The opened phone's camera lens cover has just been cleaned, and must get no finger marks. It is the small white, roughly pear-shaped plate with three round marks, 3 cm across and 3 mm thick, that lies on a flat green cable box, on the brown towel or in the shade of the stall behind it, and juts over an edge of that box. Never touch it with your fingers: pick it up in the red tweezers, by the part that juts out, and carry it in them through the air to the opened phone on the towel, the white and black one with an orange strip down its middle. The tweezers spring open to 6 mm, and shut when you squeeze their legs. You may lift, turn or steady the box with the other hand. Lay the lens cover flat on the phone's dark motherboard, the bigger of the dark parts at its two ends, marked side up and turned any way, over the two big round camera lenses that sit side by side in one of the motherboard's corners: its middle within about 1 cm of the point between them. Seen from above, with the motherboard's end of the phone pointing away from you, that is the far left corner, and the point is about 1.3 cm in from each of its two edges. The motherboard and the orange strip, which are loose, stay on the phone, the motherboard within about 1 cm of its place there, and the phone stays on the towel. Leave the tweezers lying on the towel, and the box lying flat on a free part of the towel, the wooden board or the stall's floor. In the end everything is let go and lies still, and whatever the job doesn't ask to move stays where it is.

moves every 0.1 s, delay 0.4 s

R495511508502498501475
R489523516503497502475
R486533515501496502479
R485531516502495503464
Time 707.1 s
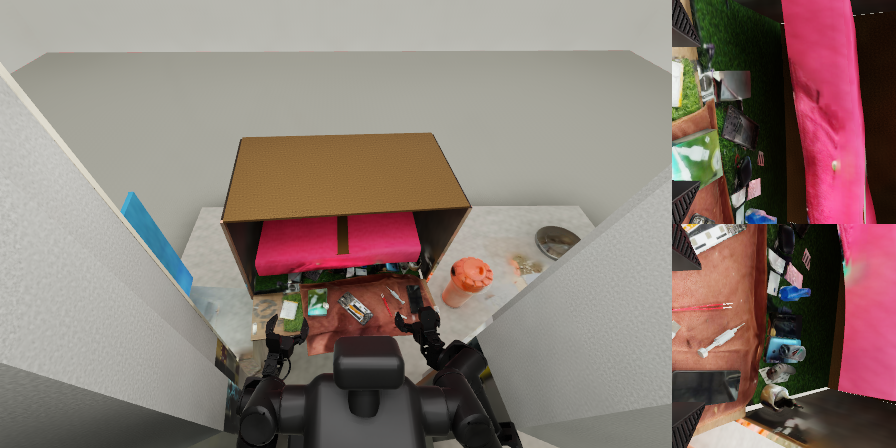C550 R574777369490559580599497515108e611756246 L455782369512529595599501487108e439753222

R485530518503496502472
R486531517502496502480
R485529518502495503467
R488528519503496502472
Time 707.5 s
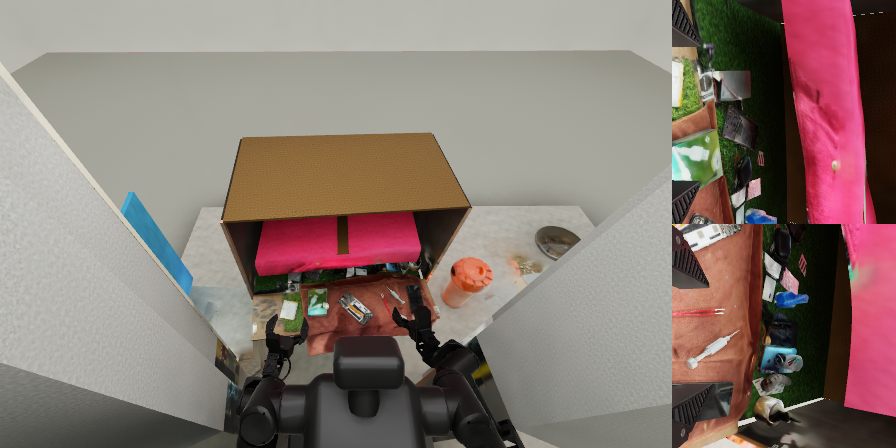C550 R570785377484553583598500520078e613755247 L455782369512529595599501487108e439753222

R489526517503497502480
R492518511502498501492
R493514509501498501485
R493512510502498501487
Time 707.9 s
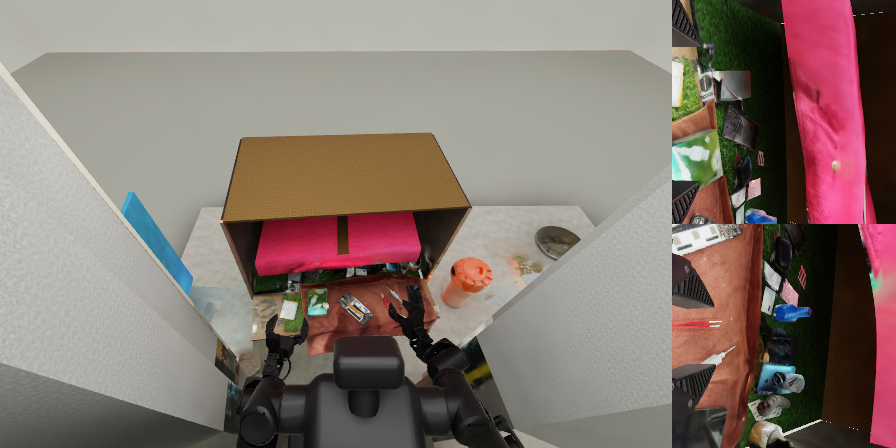C550 R565797385477549584597501525038e613757252 L455782369512529595599501487108e439753222

R495513510502499501491
R495511507
R496508506501499501500
R496506506
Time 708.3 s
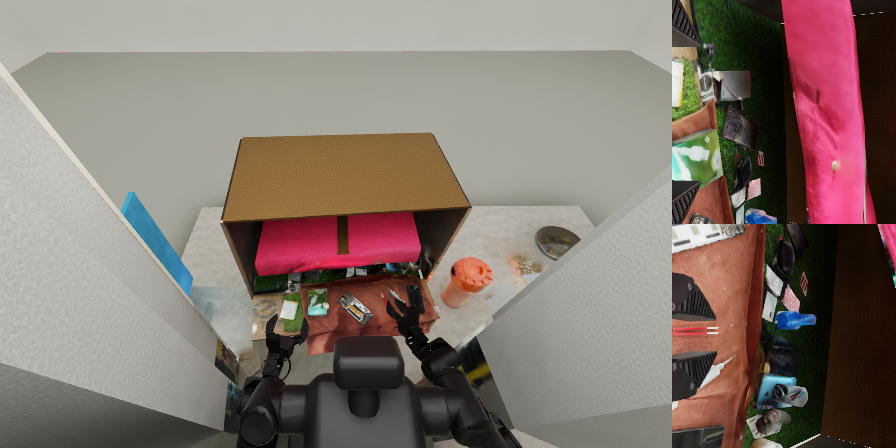C550 R562803390474546585596502528023e611759255 L455782369512529595599501487108e439753222

R497507505
R496505504501499500500
R497505504
R498506504500499501500
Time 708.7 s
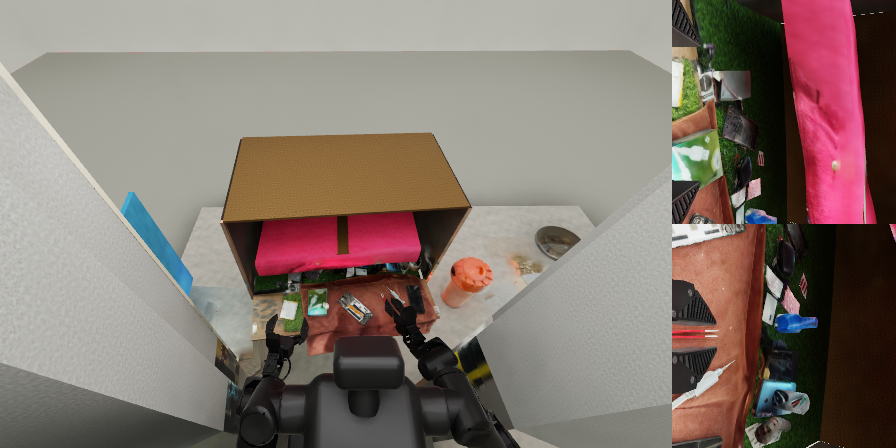C550 R560807392472544585596503529020e609761257 L455782369512529595599501487108e439753222

R498503503
hold
hold
hold
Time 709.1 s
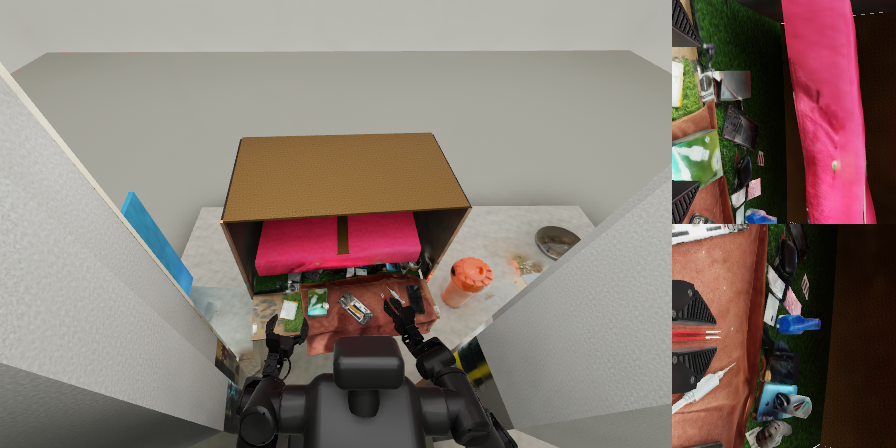C550 R559809394471544585595503531020e608762259 L455782369512529595599501487108e439753222

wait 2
R500505499
R500509498
R501511498
R501510498
R500509499
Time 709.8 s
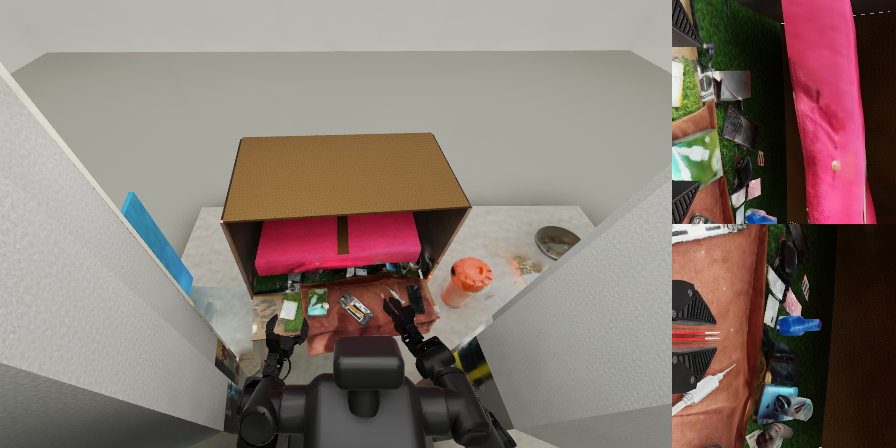C550 R559810394470543585595504531020e608762259 L455782369512529595599501487108e439753222

R500508499
R500507499
R501506499
R500504500500500499481
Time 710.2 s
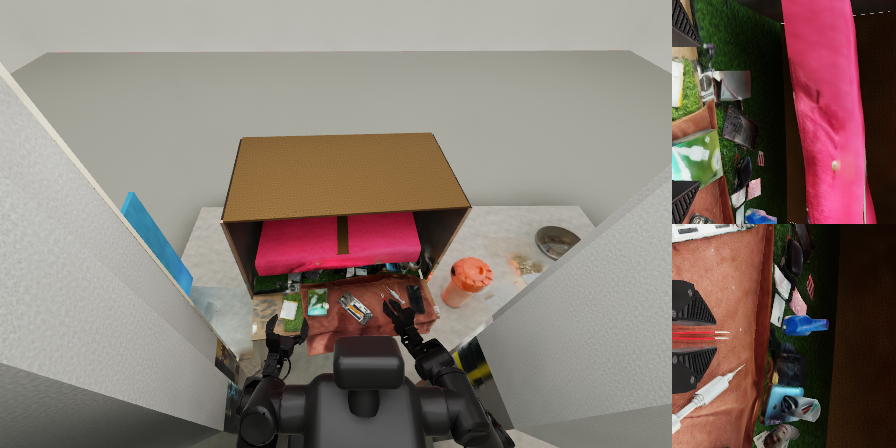C550 R559814393471543585595504531020e607763259 L455782369512529595599501487108e439753222

R500501500500500499481
R501501500500500500488
hold
hold
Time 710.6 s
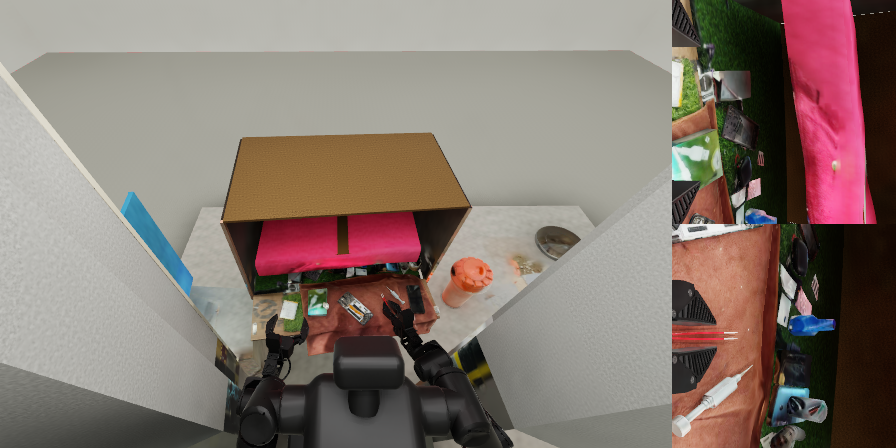C550 R559816393471543585595504531013e606763259 L455782369512529595599501487108e439753222

hold
hold
hold
hold
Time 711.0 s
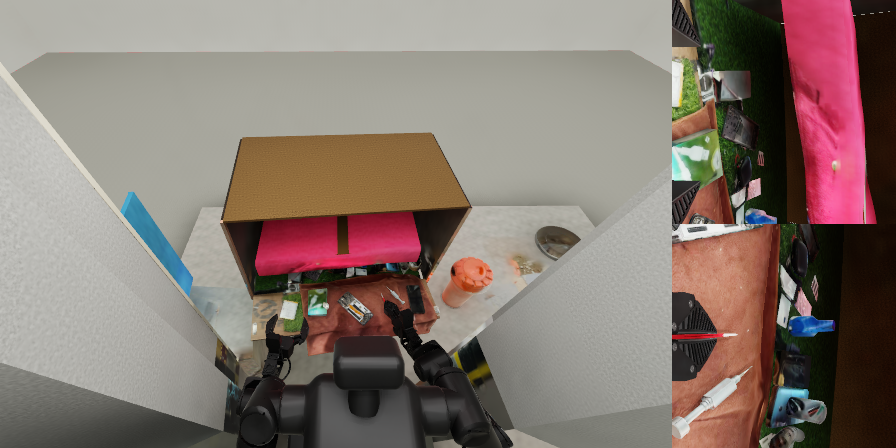C550 R559816393470543585595504531004e606763259 L455782369512529595599501487108e439753222

hold
R496492498502498497498
R492483497504497495497
R485480496507495493498
R481484494509493491498
R477488492510492489498
R476490491511491488498
R474490491511490488497
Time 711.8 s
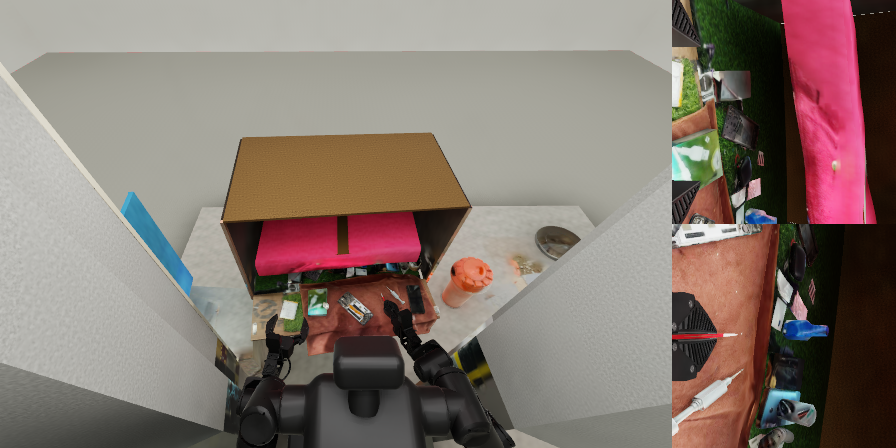C550 R556811393471541586594495534004e608762259 L455782369512529595599501487108e439753222

R475492492511491488498
R474492492511491488498
R474493491510490488498
R475493492511490488497
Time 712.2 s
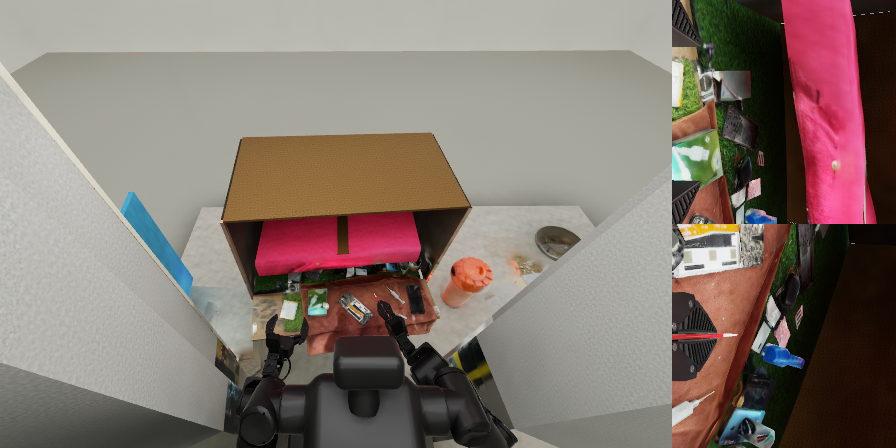C550 R547807389467534588586473543004e610761260 L455782369512529595599501487108e439753222

R476493493511490488498
R476495492511490488498
R477494493511491488498
R478496493511491487498
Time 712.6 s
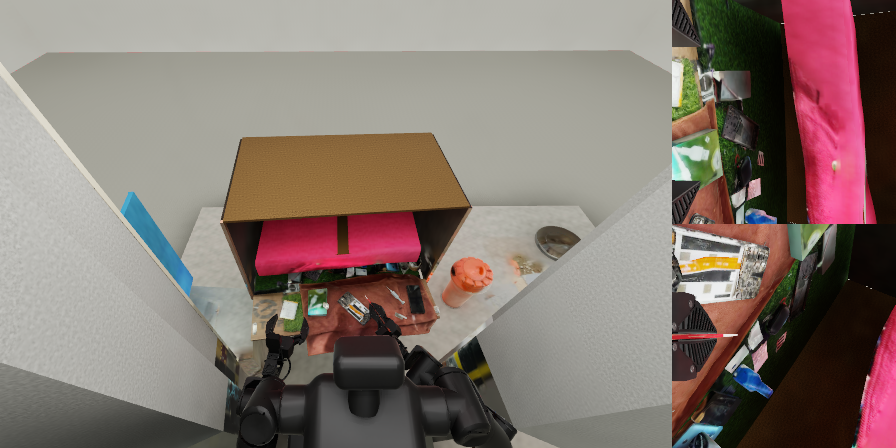C550 R538805386461527588573451548004e612761263 L455782369512529595599501487108e439753222

R479496494511491487498
R481498495511491488498
R481498495511491488498
R482499495511491488498
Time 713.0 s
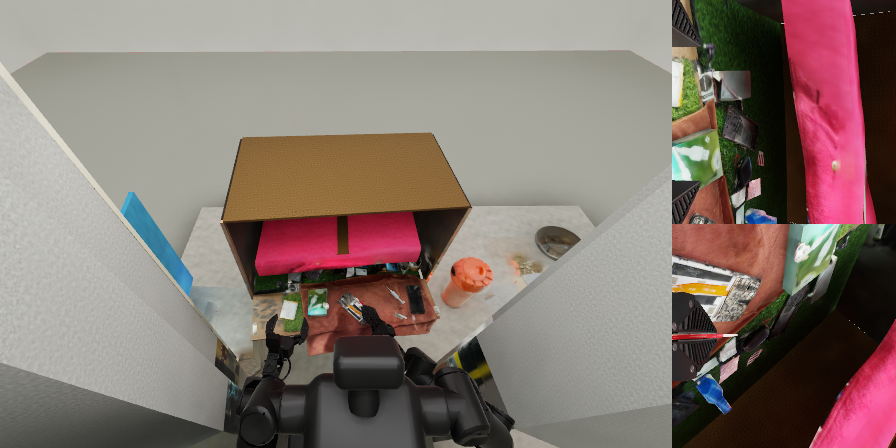C550 R528803383454522586555431548004e613760267 L455782369512529595599501487108e439753222

R482500495511490488498
R482501495512490487498
R482501495512491488498
R482502494511491488498
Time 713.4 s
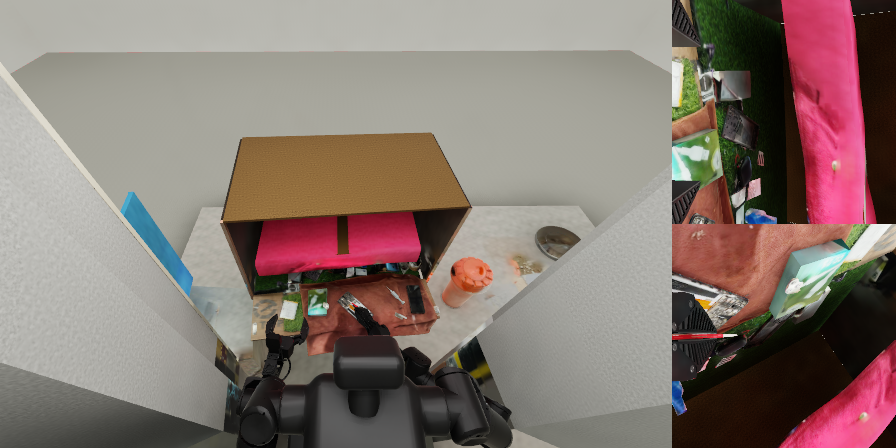C550 R521803381447519583535416541004e613761271 L455782369512529595599501487108e439753222

R483502495510492489498
R490500498506495493498
R491501498505496495498
R490501498506495494498
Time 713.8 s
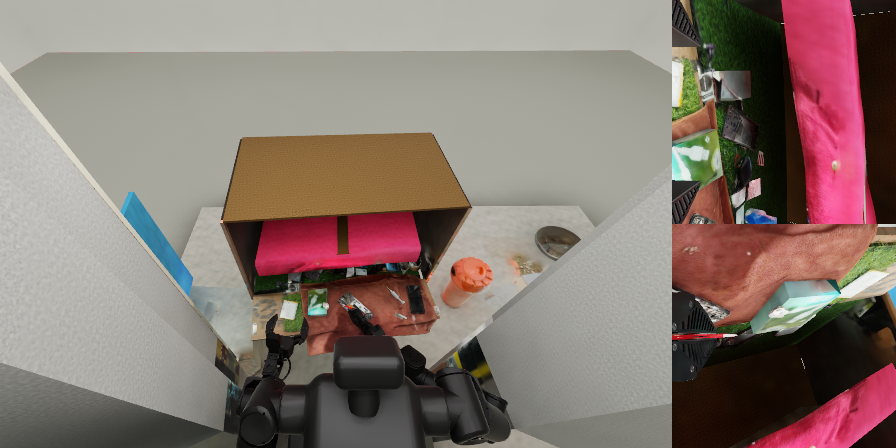C550 R513804379440516578513406530004e613761276 L455782369512529595599501487108e439753222

R490502498505496495498
R493500499503497497498
R494502499502498498514
R494503500502498498507
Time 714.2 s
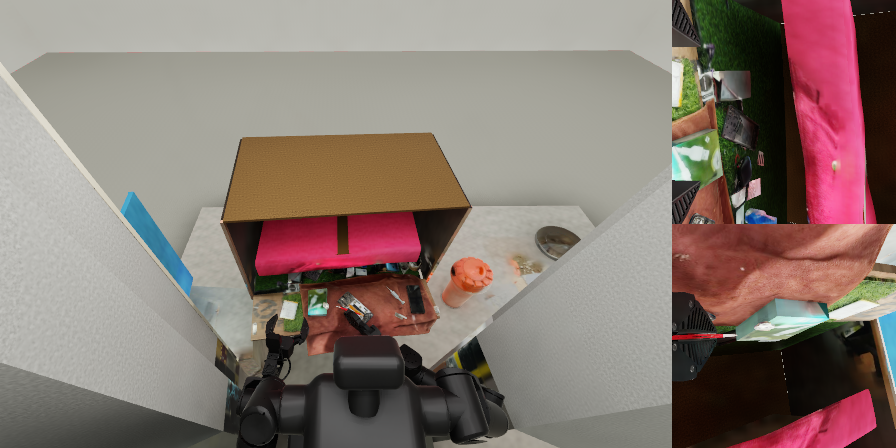C550 R510805378436516575501403522004e613761278 L455782369512529595599501487108e439753222

R492504499502498498500
R493502500502498498500
R495500500
R497499500
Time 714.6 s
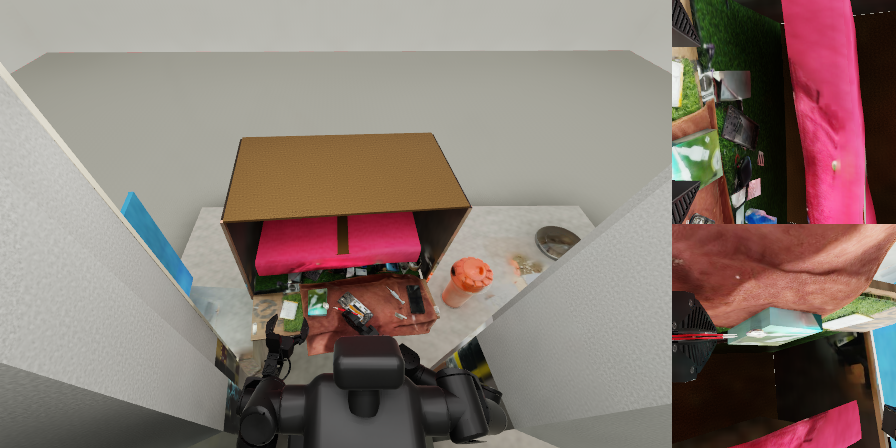C550 R508806378435517574497402519011e612761280 L455782369512529595599501487108e439753222

R498499499
hold
hold
hold
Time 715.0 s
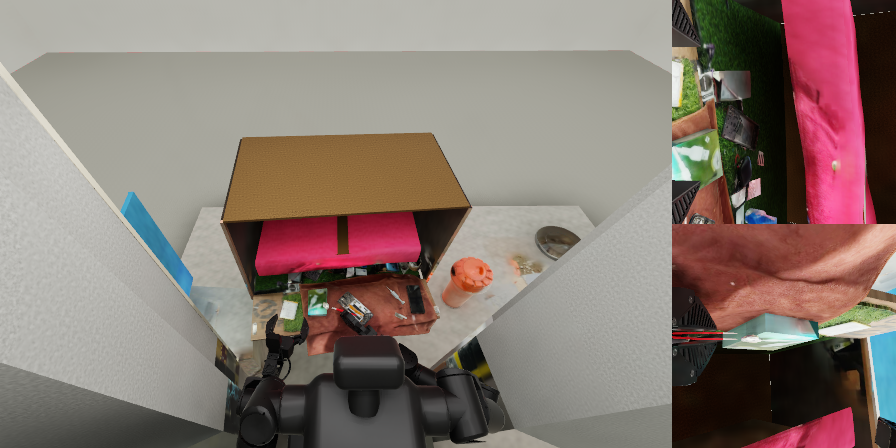C550 R506807378434517573495402518010e611762281 L455782369512529595599501487108e439753222

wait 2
R497500502
R495501503
R496500503
R497501502
R496501502
R497501501
hold
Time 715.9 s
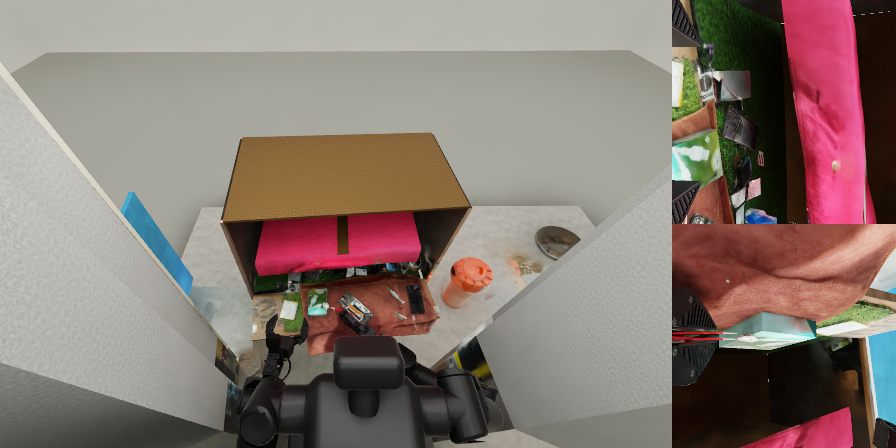C550 R505807378434517573495402517010e610762282 L455782369512529595599501487108e439753222

hold
hold
R498499501
R496499501
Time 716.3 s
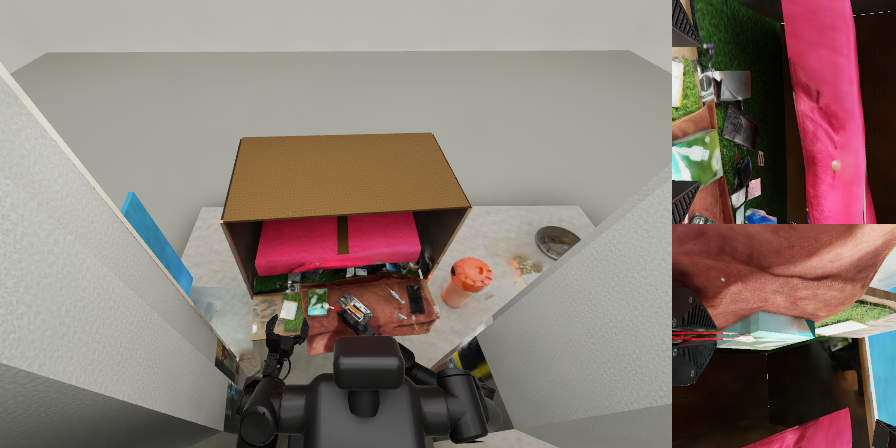C550 R504807379433517573495402517010e609763282 L455782369512529595599501487108e439753222

R496499502
R497500502
R499500501500500500490
R500500500500500500490
R500500500500500500495
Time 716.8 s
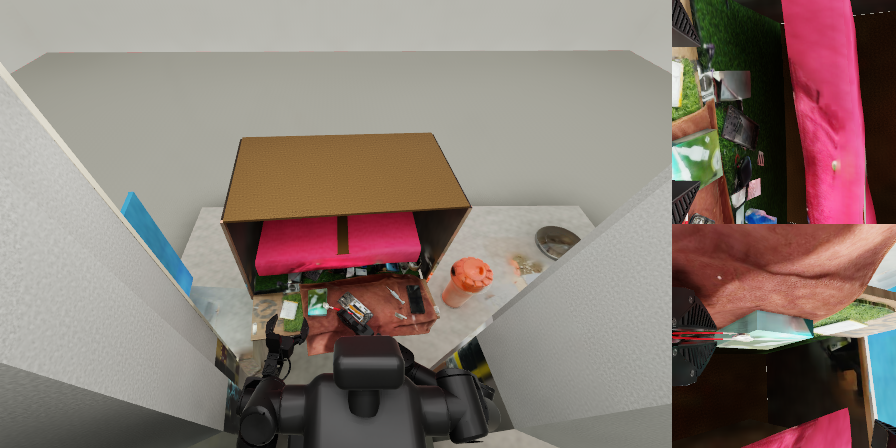C550 R502807379433517573495402518010e608763282 L455782369512529595599501487108e439753222

hold
hold
hold
hold
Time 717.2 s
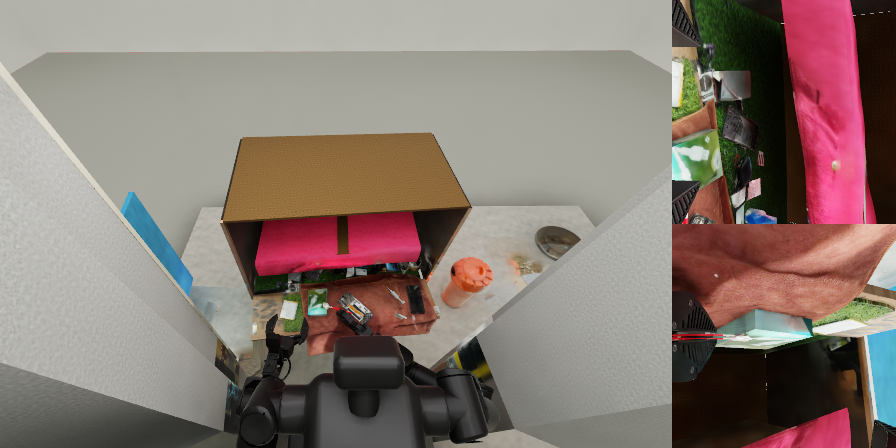C550 R502807379433517573495402517005e608763283 L455782369512529595599501487108e439753222

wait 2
R505494502500502499496
R510487504499504498496
R519487505497507497496
R523492506496509497496
R517496503497506498496
R513498502498505498496
R514500504498505497496
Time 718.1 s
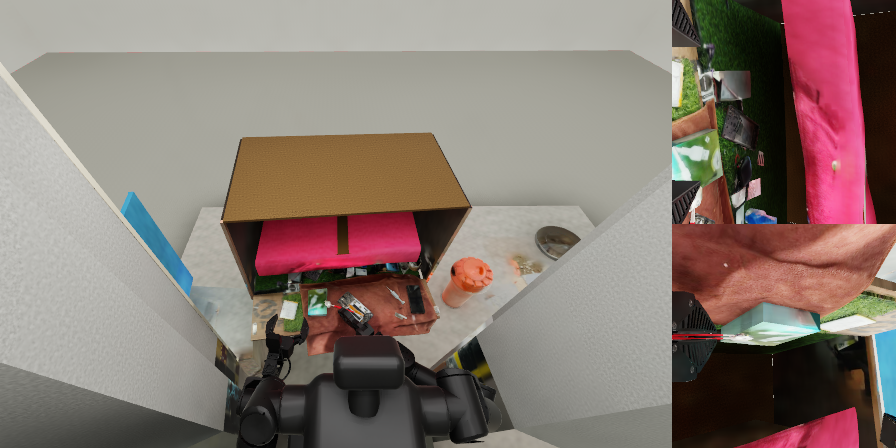C550 R506804381438520576493402520005e610762281 L455782369512529595599501487108e439753222

R512500503498505498496
R511500503499504499496
R508500501499503499496
R507502501
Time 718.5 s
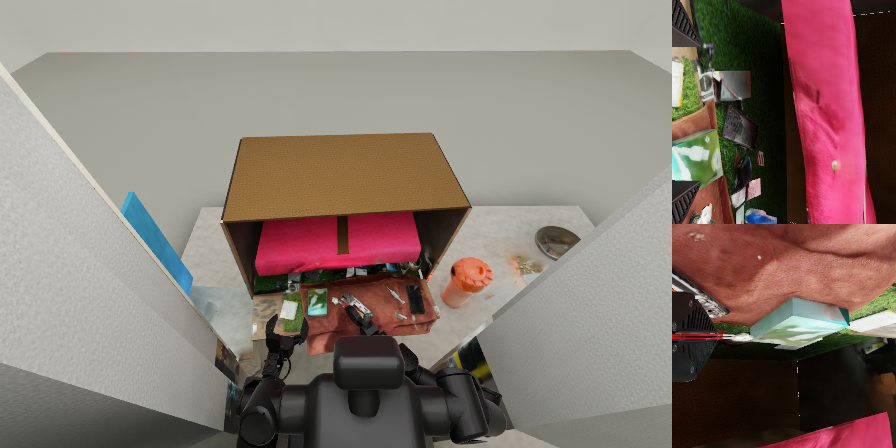C550 R513803383446526580491404525005e612761278 L455782369512529595599501487108e439753222

R506504501499502499496
R506506501499502499496
R505506501499502499496
R504503501
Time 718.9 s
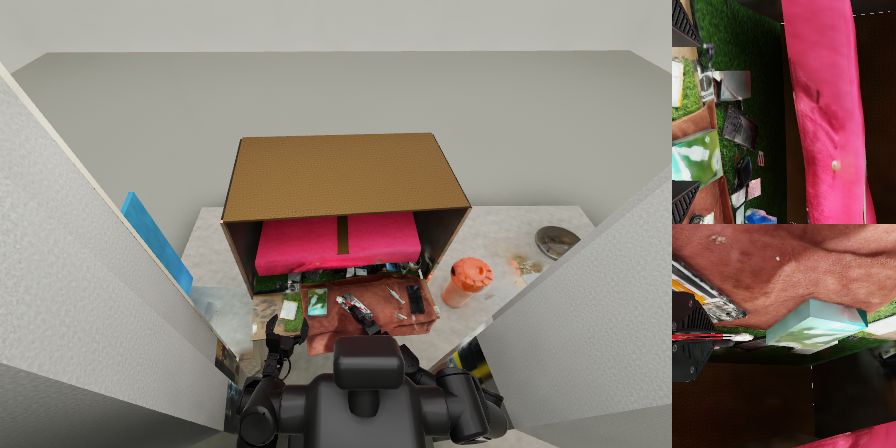C550 R516803384450528582491404526005e612761277 L455782369512529595599501487108e439753222

hold
hold
hold
R501503500
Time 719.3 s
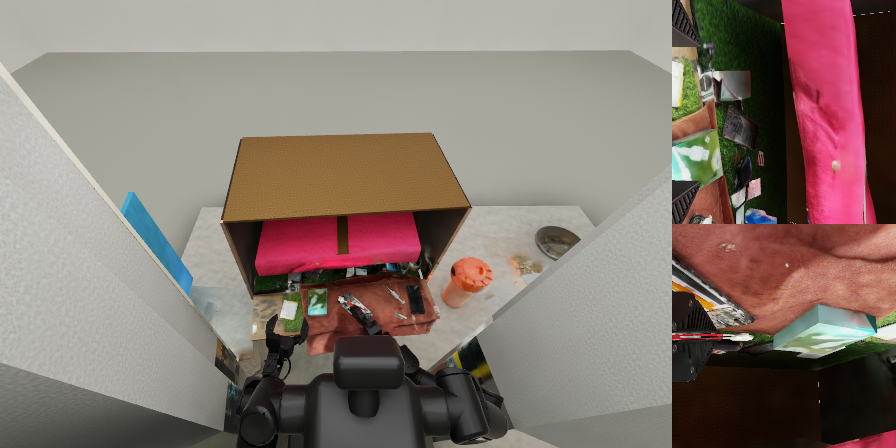C550 R518805384452529583490404528005e612761277 L455782369512529595599501487108e439753222

R501506500499501500496
R500507500
R499507499498500499496
R499505499499500499514
R499500500500500500506
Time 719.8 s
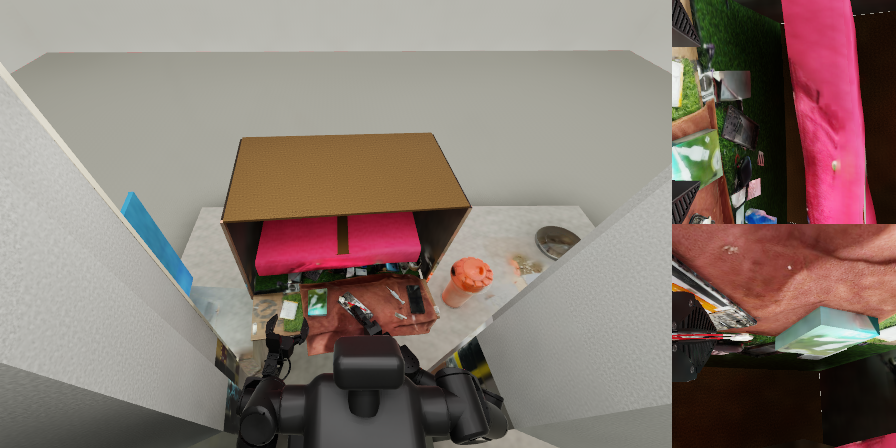C550 R518806384453530583490405528005e612761277 L455782369512529595599501487108e439753222

hold
hold
hold
hold
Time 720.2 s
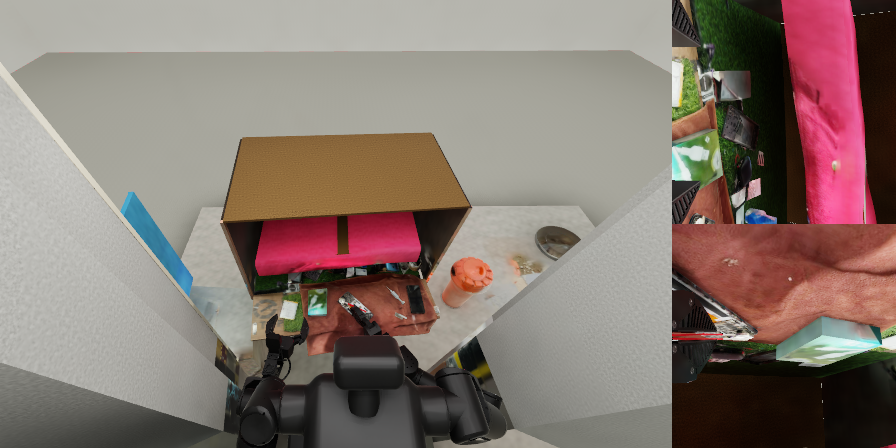C550 R518808384453531583489405530011e611762276 L455782369512529595599501487108e439753222

R503499499
R505500497
R506501497
R506501496
R506500496
R506501496
